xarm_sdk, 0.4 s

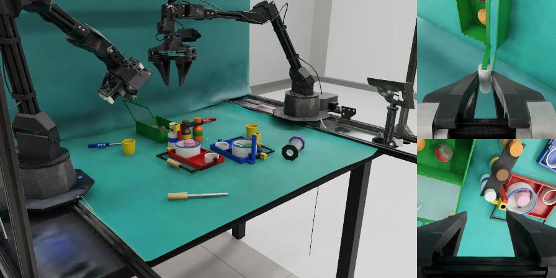R 125 11 208, -10 -1 -100, -92 -39 9, 43. L 212 118 160, 35 -53 -77, -5 81 -59, 11. Camera -876 703 463, 72 -60 -35, -64 -77 0
right.set_servo_cartesian([125.3, 11.4, 207.6, 174.8, 1.8, -67.4])
right.set_gripper_position(564)
left.set_servo_cartesian([212.3, 117.9, 160.2, -142.7, 14.8, -165.2])
left.set_gripper_position(145)

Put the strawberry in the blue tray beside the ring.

right.set_servo_cartesian([202.4, -8.3, 132.1, 173.2, -3.3, -99.4])
left.set_servo_cartesian([211.5, 122.0, 151.4, -143.5, 14.1, -164.9])
left.set_gripper_position(0)
